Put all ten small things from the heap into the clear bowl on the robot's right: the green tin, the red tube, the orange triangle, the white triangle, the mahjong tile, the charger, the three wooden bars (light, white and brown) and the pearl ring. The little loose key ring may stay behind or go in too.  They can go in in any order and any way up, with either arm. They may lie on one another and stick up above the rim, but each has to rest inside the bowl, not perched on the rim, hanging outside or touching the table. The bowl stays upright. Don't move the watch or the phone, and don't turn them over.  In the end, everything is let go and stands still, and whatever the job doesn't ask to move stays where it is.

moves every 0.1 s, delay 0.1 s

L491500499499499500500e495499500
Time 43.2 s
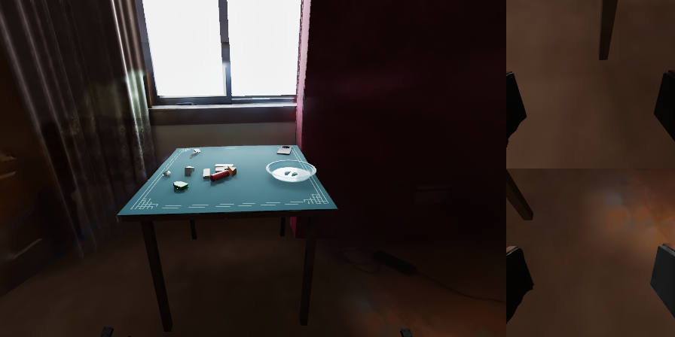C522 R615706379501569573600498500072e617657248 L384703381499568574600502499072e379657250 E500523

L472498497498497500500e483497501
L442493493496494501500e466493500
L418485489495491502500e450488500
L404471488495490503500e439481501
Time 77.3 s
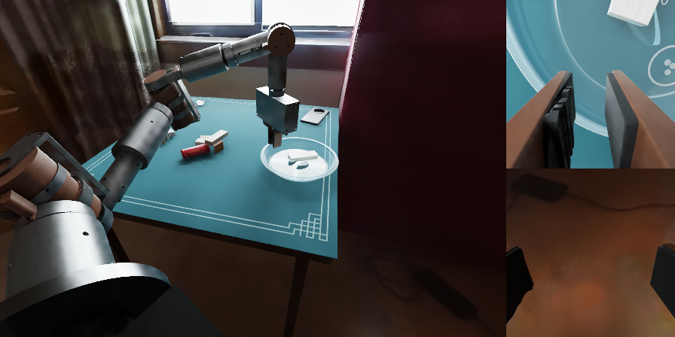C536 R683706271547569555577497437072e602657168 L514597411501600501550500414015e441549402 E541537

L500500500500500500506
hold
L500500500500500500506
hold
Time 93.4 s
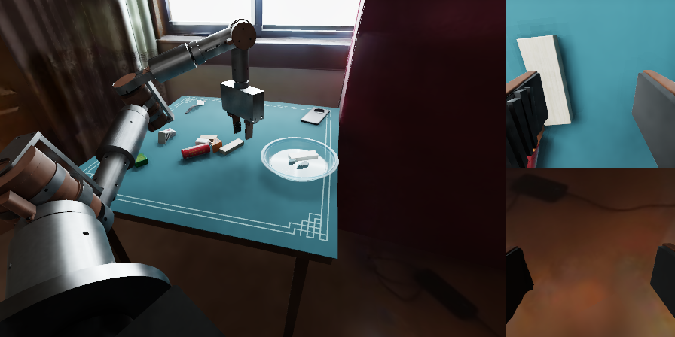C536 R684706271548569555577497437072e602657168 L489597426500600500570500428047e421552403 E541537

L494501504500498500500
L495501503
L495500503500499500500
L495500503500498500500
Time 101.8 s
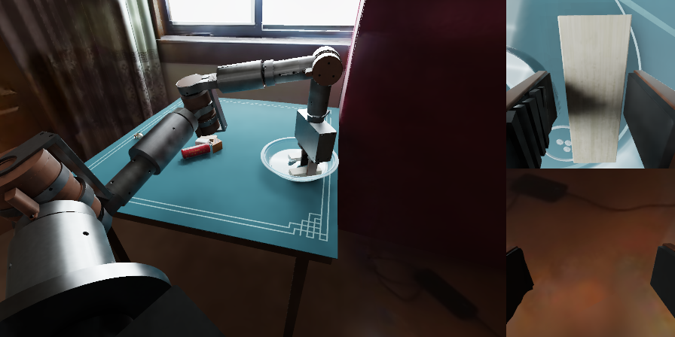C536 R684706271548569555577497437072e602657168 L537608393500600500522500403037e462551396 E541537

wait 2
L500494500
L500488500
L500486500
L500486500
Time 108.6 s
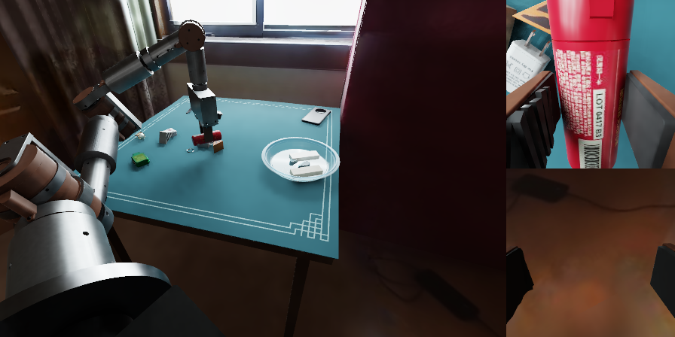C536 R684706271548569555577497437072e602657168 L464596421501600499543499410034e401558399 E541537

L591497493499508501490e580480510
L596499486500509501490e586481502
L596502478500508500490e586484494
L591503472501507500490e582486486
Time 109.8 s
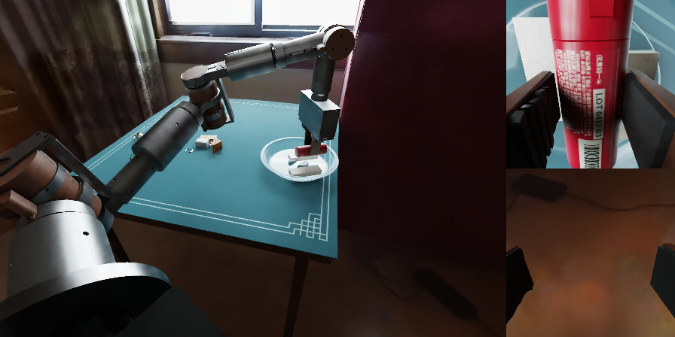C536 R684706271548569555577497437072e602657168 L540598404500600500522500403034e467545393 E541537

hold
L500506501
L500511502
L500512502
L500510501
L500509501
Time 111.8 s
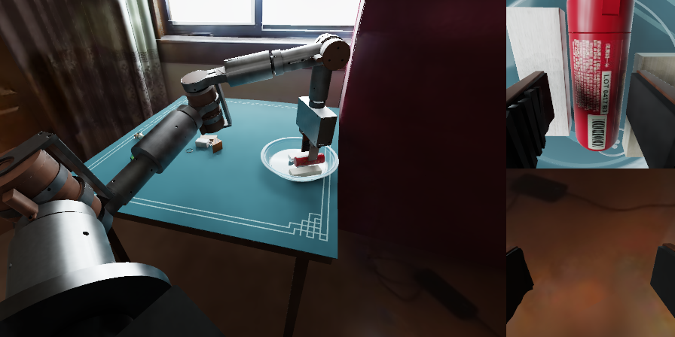C536 R684706271548569555577497437072e602657168 L540602405500600500524500403041e466548394 E541537

L501491500500500500504
L501495500
L500498500
hold
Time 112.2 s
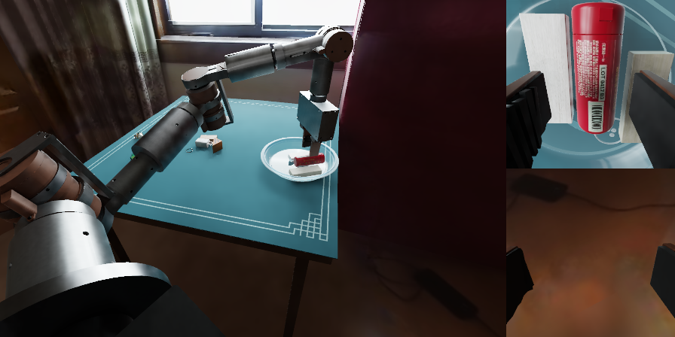C536 R684706271548569555577497437072e602657168 L540599405500600500524500403044e467546393 E541537

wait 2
L497499502500499500500e498500501
L489499507500494500500e491501505
L478498514499487500500e481502509
L467497521499481500500e471503513
L458497525500477500500e462504515
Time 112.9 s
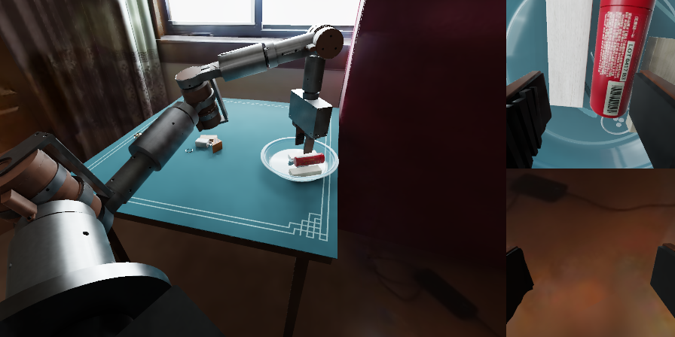C536 R684706271548569555577497437072e602657168 L533598409499600499537500407044e461546396 E541537

L450497528500474500500e455505515
L444497528499470500500e450507514
L439498526499468500500e446509512
L437499523500468500500e444510508
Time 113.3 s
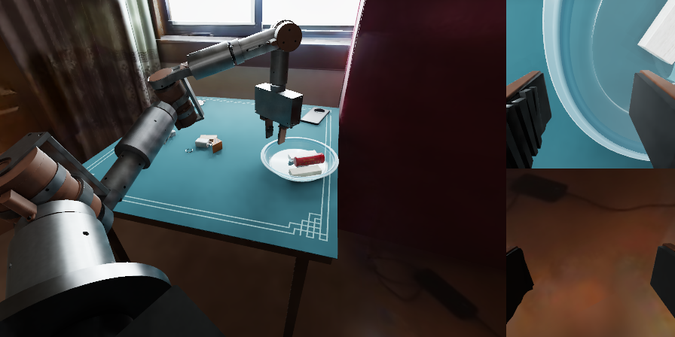C536 R684706271548569555577497437072e602657168 L511597420499600499572500430044e442549401 E541537

L436499520500468500500e444510505
L438500516501470500500e446510501
L443501512501472500500e450511498
L450501508500475500500e457510496
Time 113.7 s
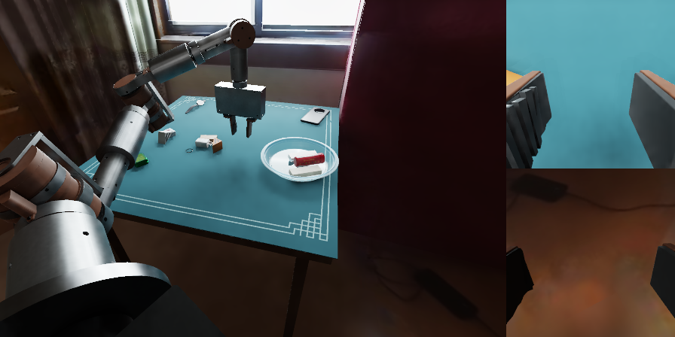C536 R684706271548569555577497437072e602657168 L485597427499600499596500471044e420553403 E541537

L458502505500479500500e464508495
L469502503501485500500e473507495
L482501502501492500500e484504497
L493500500500497500500e494502499
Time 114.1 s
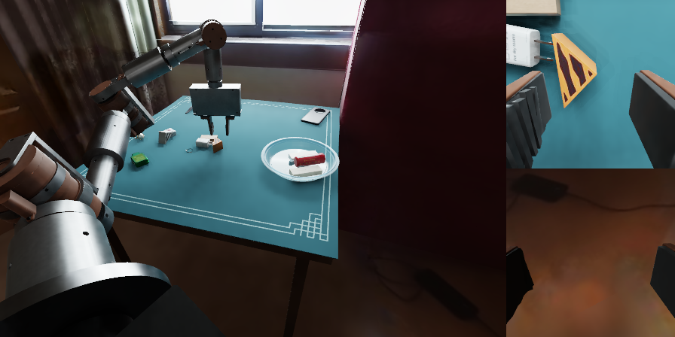C536 R684706271548569555577497437072e602657168 L469597429499600500600501498044e406556401 E541537

hold
hold
hold
hold
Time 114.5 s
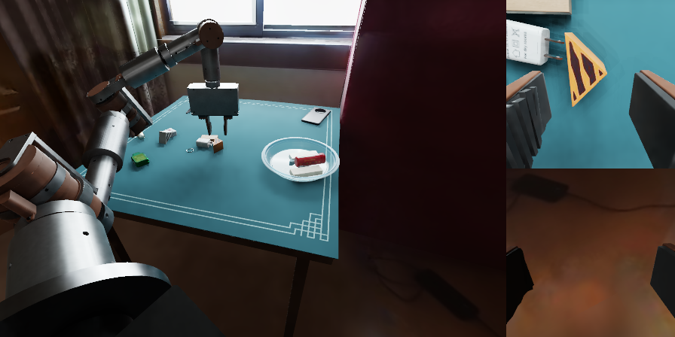C536 R684706271548569555577497437072e602657168 L468597429500600500600500499044e405556401 E541537

L499506501500499500500
L499512501500498500500
L499514500
L499513500
L499512500
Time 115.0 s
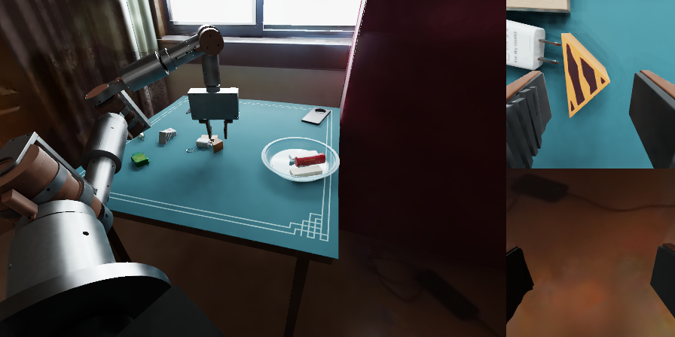C536 R684706271548569555577497437072e602657168 L468601429500600500600500501044e404558400 E541537

L499508500
L500507500500500500495
L500507500500500500495
L499505500500500500490
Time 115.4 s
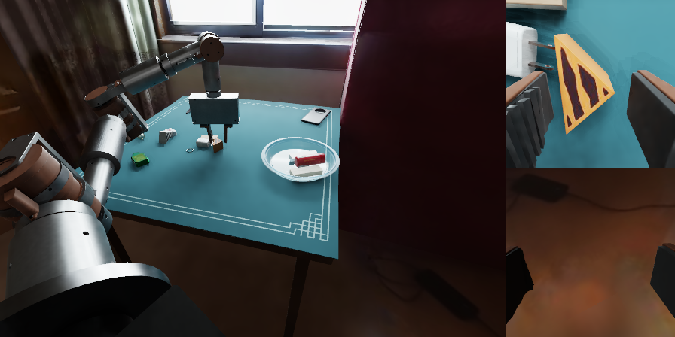C536 R684706271548569555577497437072e602657168 L468605429500600500600500501041e403559400 E541537

L500503500500500500492
L500502500500500500488
L500501500500500500488
L500500500500500500488
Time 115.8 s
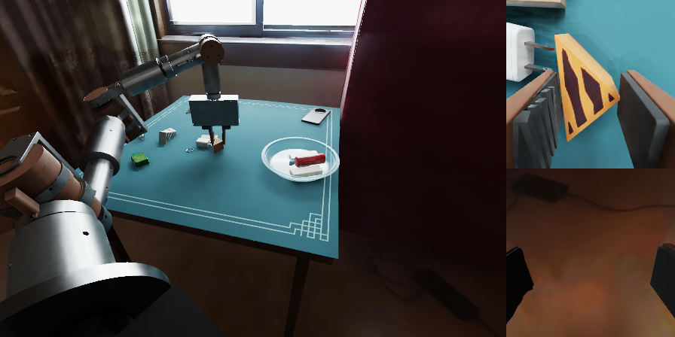C536 R684706271548569555577497437072e602657168 L468606429500600500600500501030e402559400 E541537

L500500500500500500494
L500500500500500500494
L500500500500500500494
L500500500500500500504
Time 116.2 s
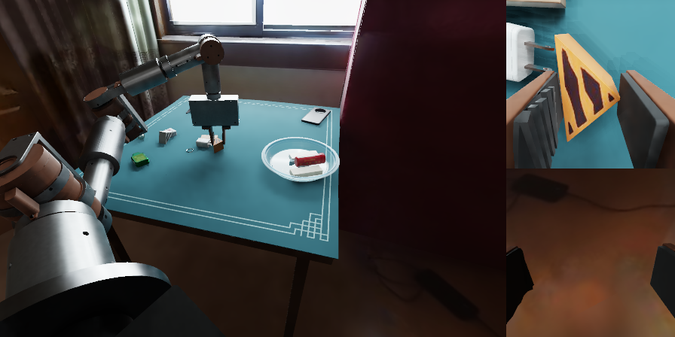C536 R684706271548569555577497437072e602657168 L468606429500600500600500501030e402559400 E541537

L500496500
L500493500
L500489500
L500486500
L501485500
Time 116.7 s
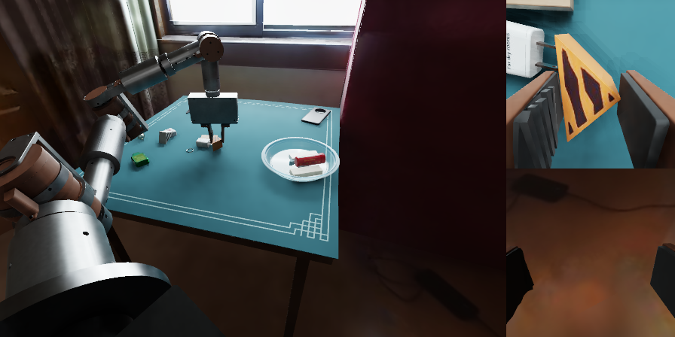C536 R684706271548569555577497437072e602657168 L467603429499600500600501501030e403558400 E541537

L501486500
L500491500
L500496500
hold
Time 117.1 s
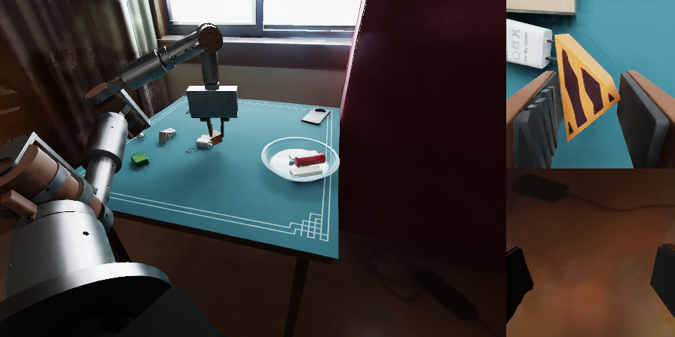C536 R684706271548569555577497437072e602657168 L467599429499600500600501501030e405557401 E541537

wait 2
L512498499500504500500e510497502
L542495494499513500500e535490506
L575491485499523499500e563482507
L595488474500530500500e580477502
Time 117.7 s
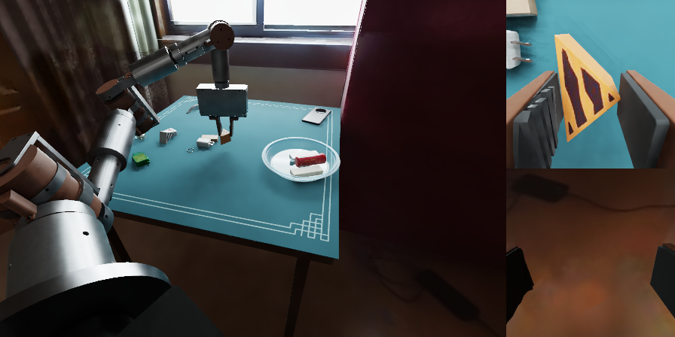C536 R684706271548569555577497437072e602657168 L480597427500600499599500488030e415554402 E541537

L596488466501530500500e585477495
L582491465501526500500e572481489
L552495474501517501500e547487489
L520498489500506501500e519495495
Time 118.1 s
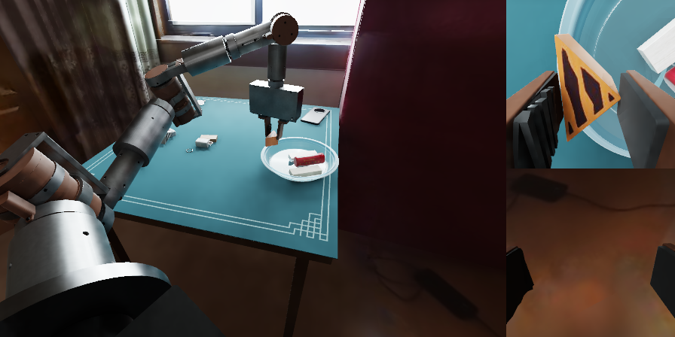C536 R684706270548569555577497437072e602657168 L516593415500600500586500450030e444546401 E541537

L503500498
hold
hold
hold
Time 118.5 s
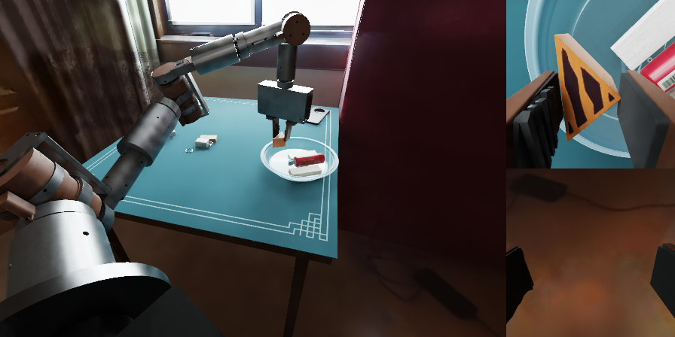C536 R684706271548569555577497437072e602657168 L519593413499600500585500447030e448545400 E541537

hold
L500505500
L500512500
L499514500
L499513500
L500512500
